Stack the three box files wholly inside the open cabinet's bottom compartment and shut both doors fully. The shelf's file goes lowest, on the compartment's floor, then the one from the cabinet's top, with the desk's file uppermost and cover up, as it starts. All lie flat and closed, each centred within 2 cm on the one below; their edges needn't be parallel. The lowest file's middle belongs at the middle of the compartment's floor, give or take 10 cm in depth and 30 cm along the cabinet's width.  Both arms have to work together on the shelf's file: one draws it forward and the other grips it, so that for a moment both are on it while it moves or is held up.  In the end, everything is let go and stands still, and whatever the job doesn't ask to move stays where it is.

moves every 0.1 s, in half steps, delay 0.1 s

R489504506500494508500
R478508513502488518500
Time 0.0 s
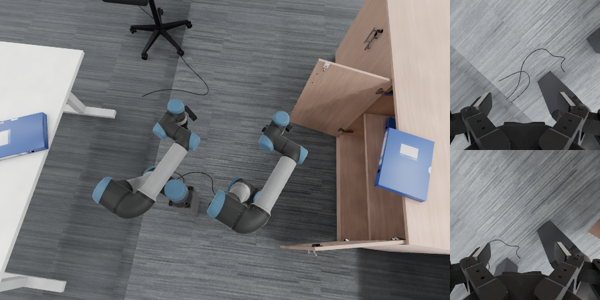C571 R569856387498600497563499422085 L444856403499600496564498423085

R456514525506476538500
R436518538509466553500
R422512555519460570500
R410504570527456580500
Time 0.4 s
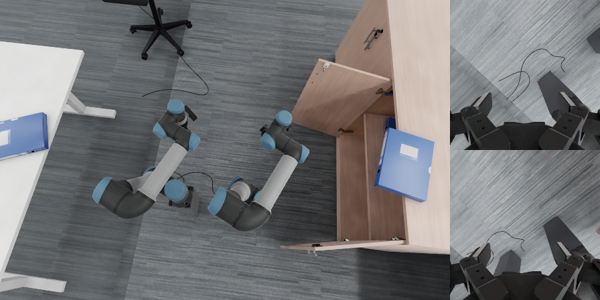C571 R564858389486599498569509428085 L444856403499600497564498423085

R414488585539456588500
R418474597549460590500
R435458609561468587500
R451444620569476586500
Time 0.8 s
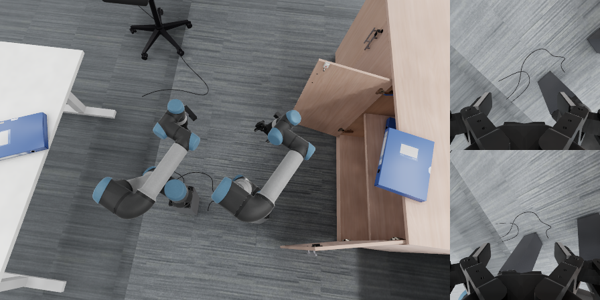C571 R555858397457590504573537442085 L444856403499600497564498423085

R481430633580488579500
R503418642585498574500
R539412649591512565500
R567408654594524558500
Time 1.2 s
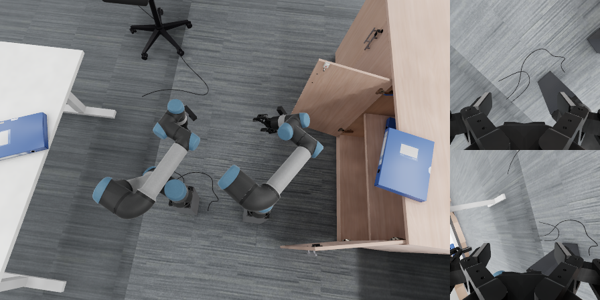C571 R549849414425561524554578469085 L444856403499600497564498423085

R606410656594538548500
R636414654594548540500
R667424645587560527500
R689434634584568519500
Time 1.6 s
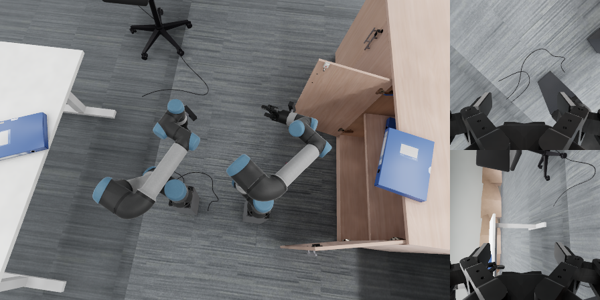C571 R559838432419528552533595499085 L444856403499600497564498423085

R710452618573574509500
R724464603566578503500
R734482584554582495500
R741494569547584490500
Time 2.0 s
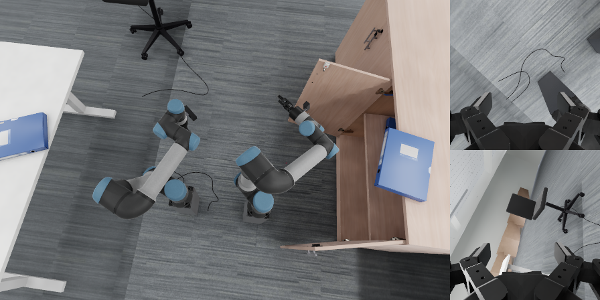C571 R583831448438502578530593521085 L444856403499600497564498423085

R746510551536584484500
R749524536529586482500
R749538518518586480500
R748548504512586477500
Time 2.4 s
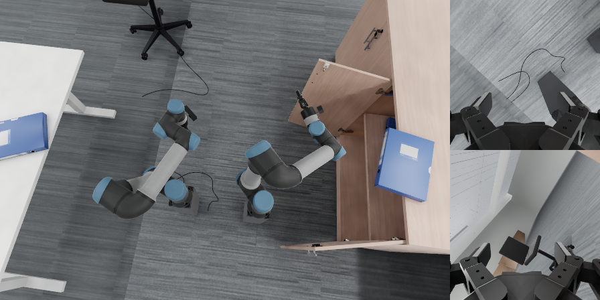C571 R611831455468489594543587524085 L444856403499600497564498423085

R744560486503584477500
R739568473497584474500
R734580456490582473500
R729588444485580475500
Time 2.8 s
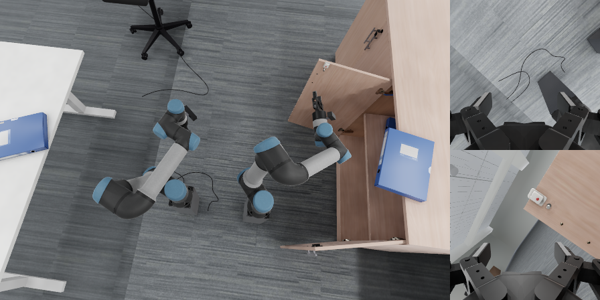C571 R641837455501487599557581510085 L444856403499600497564498423085

R720596428476578474500
R714602417472578475500
R704610402465576477500
R696614392461574478500
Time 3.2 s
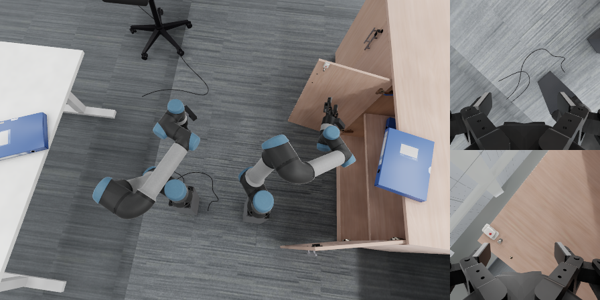C571 R667847447532493594565574483085 L444856403499600497564498423085

R685620378455570479500
R675624368449568482500
R662628356443566483500
R652632348440564486500
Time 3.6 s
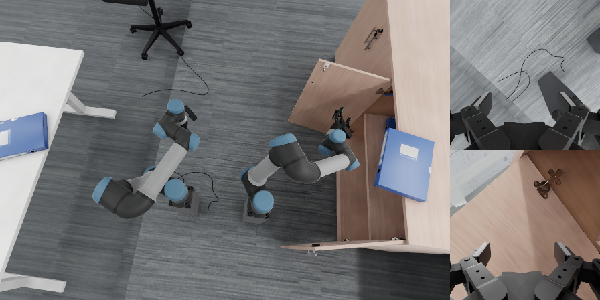C571 R690861434559504581562562452085 L444856403499600497564498423085

R638634337436562489500
R626636329433560491500
R610636320427556495500
R598636312424554499500
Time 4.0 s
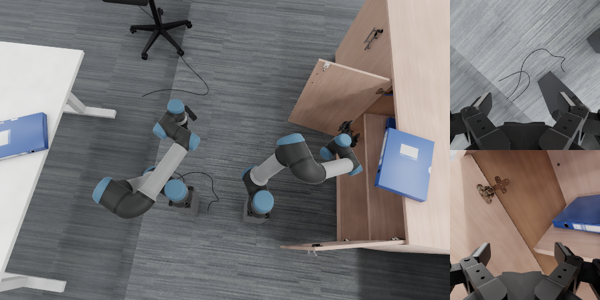C571 R708876415578518560548543424085 L444856403499600497564498423085

R580628316425548503500
R567620321427544505500
R547598351440534506500
R532578379450526506500
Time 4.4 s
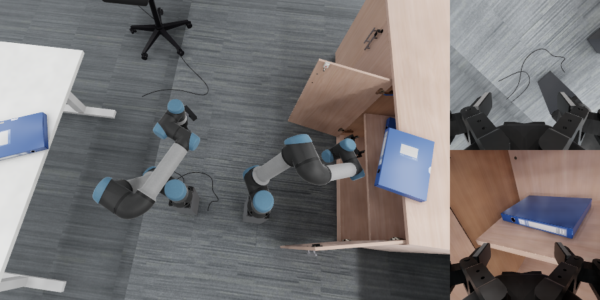C571 R718891394588532534530517406085 L444856403499600497564498423085

R518552419467518507500
R510534449478510504500
R505520473489506504500
R501512485495502503500
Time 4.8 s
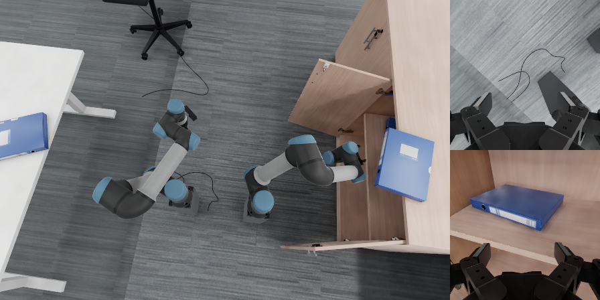C571 R721898383590538521522502402085 L444856403499600497564498423085

R500508492
R499508496
R499506496
R500504498
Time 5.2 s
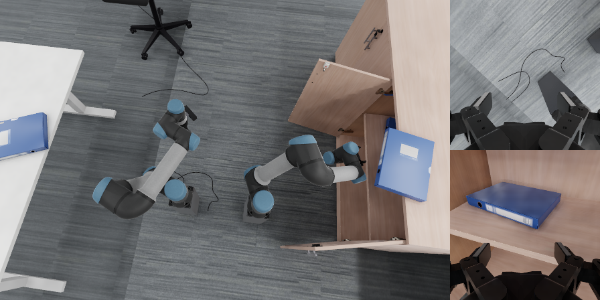C571 R722898381590539520521500402085 L444856403499600497564498423085

hold
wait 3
R521502504
R542502508
R588506512
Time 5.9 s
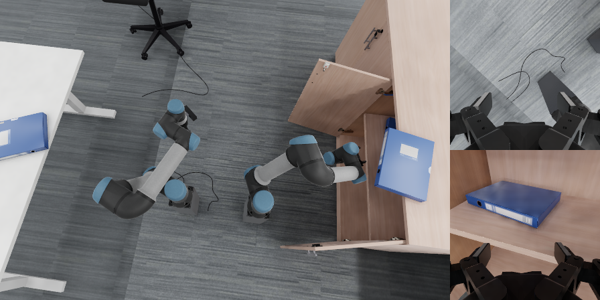C571 R722899381590540520521500402085 L444856403499600497564498423085

R628510516
R668512520
R695514525
R714516527
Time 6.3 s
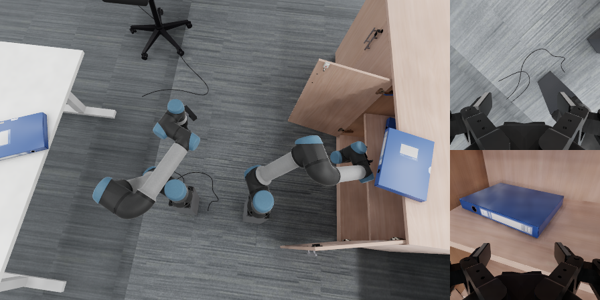C571 R736900383590540520521500402085 L444856403499600497564498423085

R724518527
R726520527
R726520527
R703526525
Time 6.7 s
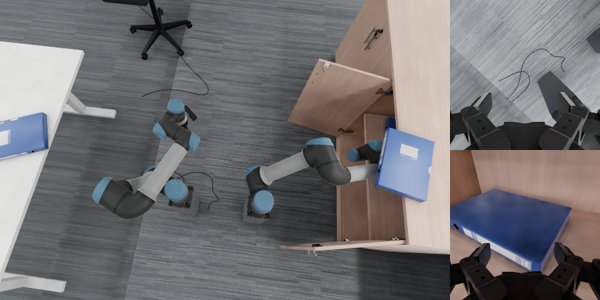C571 R763902386590540520521500402085 L444856403499600497564498423085

R681532526
R639538522
R606542517
R568538511
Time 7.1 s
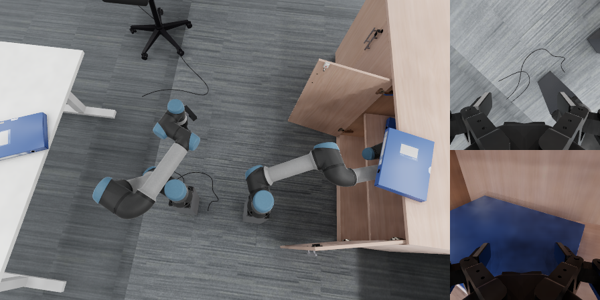C571 R785905390590540520521500402085 L444856403499600497564498423085

R538534506
R519528504
R509524502
R504518501
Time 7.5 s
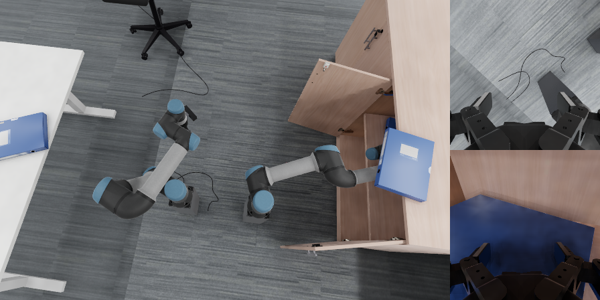C571 R792909391590540520521500402085 L444856403499600497564498423085

R502512500
R500508500
R500506500
R500506500
R500506500
R500506500
R500506500
R500506500
R498506500
R498506500
R498506500
R498506500
R492502500
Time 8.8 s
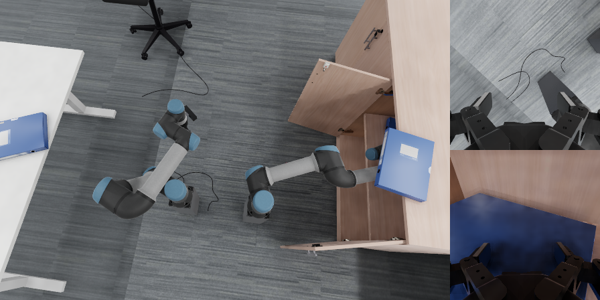C571 R792910391590539520521500402085 L444856403499600497564498423085

R485500497
R475500497
R466500495
R460500494
R456500493
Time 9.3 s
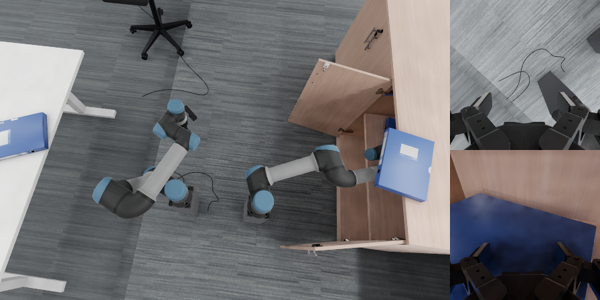C571 R791910390590539520521500402085 L444856403499600497564498423085

R454500493
R452500494
R452500494
R452500494
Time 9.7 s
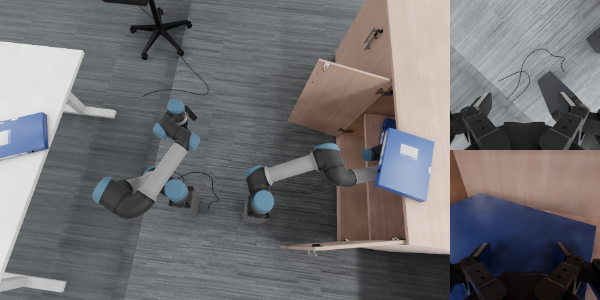C571 R786910389590539520521500402085 L444856403499600497564498423085

R450500496
R450500496
R450500496
R450500496
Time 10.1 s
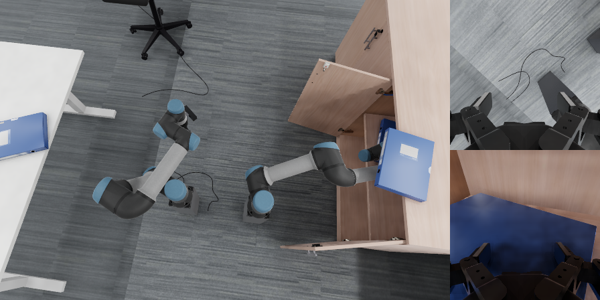C571 R780910388590539520521500402085 L444856403499600497564498423085

R450500496
R450500496
R450498496
R450498496
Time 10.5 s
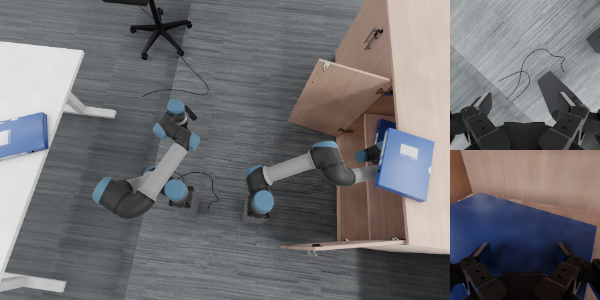C571 R775910388590539520521500402085 L444856403499600497564498423085

R450498496
R450498496
R450498496
R450498496
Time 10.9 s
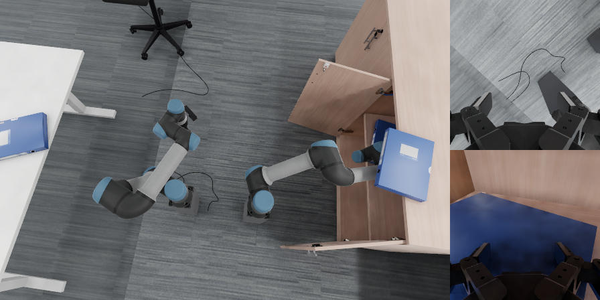C571 R770910387590539520521500402085 L444856403499600497564498423085

R450498496
R450498496
R450498496
R450498496
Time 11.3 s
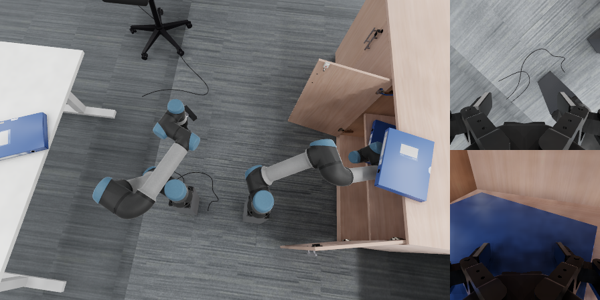C571 R765910386590539520521500402085 L444856403499600497564498423085

R450498496
R450498494
R450498494
R452498494
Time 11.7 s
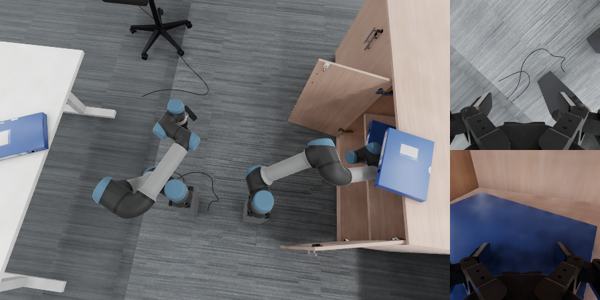C571 R759910385590539520521500402085 L444856403499600497564498423085

R452498496
R452498496
R450498496
R450498496
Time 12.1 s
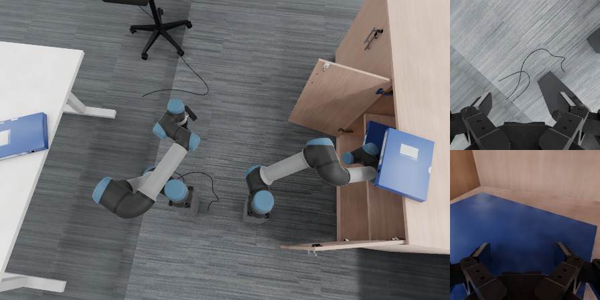C571 R754910384590539520521500402085 L444856403499600497564498423085

R450498496
R450498496
R454498495
R456498497
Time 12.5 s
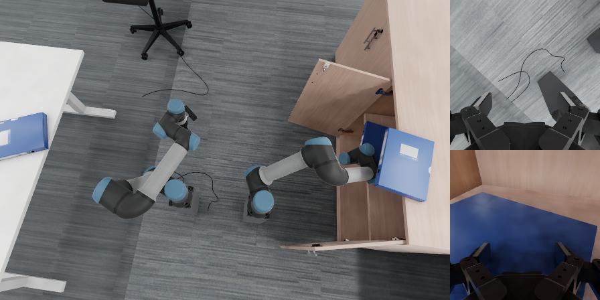C571 R749910384590539520521500402085 L444856403499600497564498423085

R467498497
R475498499
R484498499
R490498500
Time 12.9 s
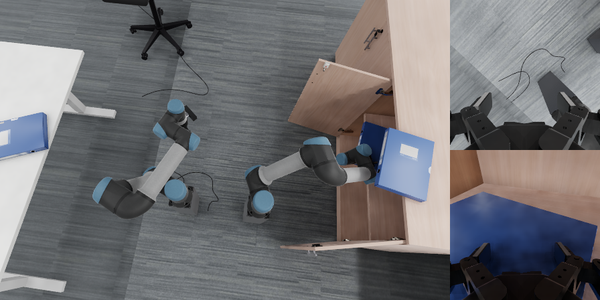C571 R746910383590539520521500402085 L444856403499600497564498423085

R492498502
R494498501
R494498501
R496498501
R496498503
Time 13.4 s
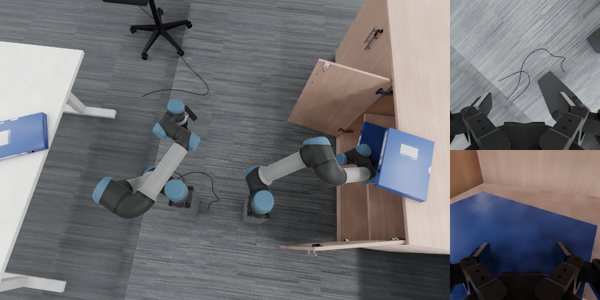C571 R745910383590539520521500402085 L444856403499600497564498423085

hold
hold
hold
hold
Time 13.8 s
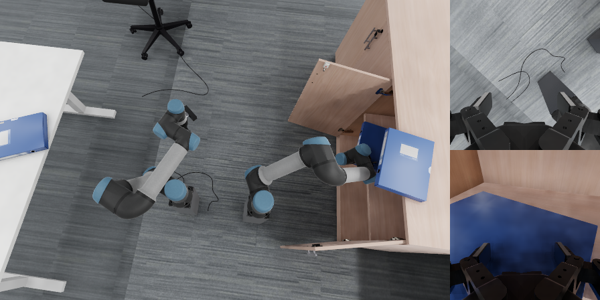C571 R744910383590540520521500402085 L444856403499600497564498423085

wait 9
R500478500
R500458502500502498500
R478452539500518498500
R457450576500534500500
R428462623502554500500
R406470658502570500500
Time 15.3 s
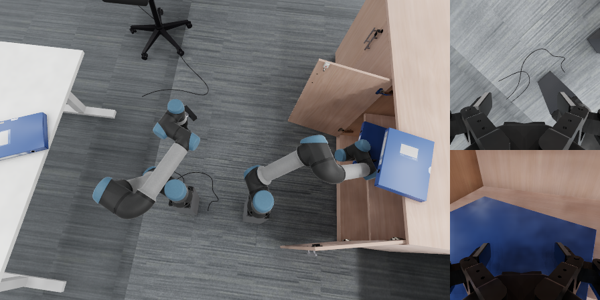C571 R742906387591540514515500401085 L444856403499600497564498423085

R397486652522578496500
R391496635539582490500
R398504599559578482500
R406512569575574476500
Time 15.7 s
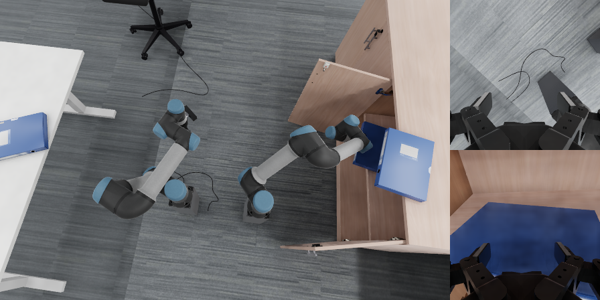C571 R732903405592539489485508401085 L444856403499600497564498423085

R418516546580566473500
R427518531580560471500
R443518520567548476500
R456516513553538481500
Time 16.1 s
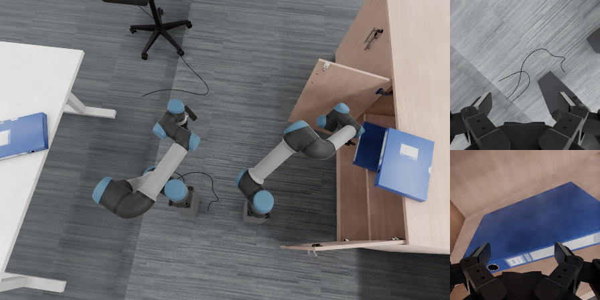C571 R721904412590535474461540417085 L444856403499600497564498423085

R471512508534526489500
R482510504521516494500
R490510502509510496500
R494508499504504499500
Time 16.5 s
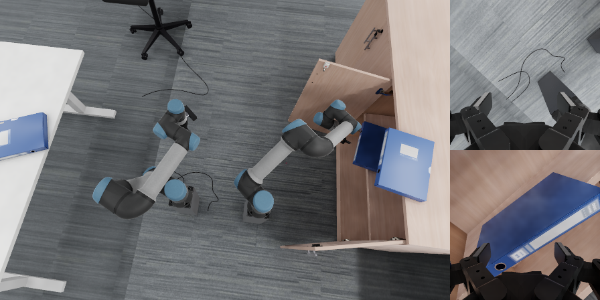C571 R718904413589534470455556431085 L444856403499600496564498423085

R496508499
R498508498
R498508498
R500508498
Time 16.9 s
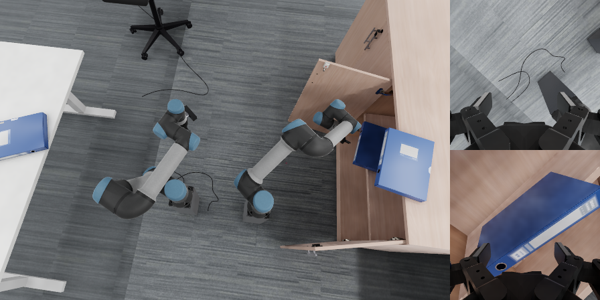C571 R717904413589534469454558433085 L444856403499600496564498423085

R500506498
hold
hold
hold
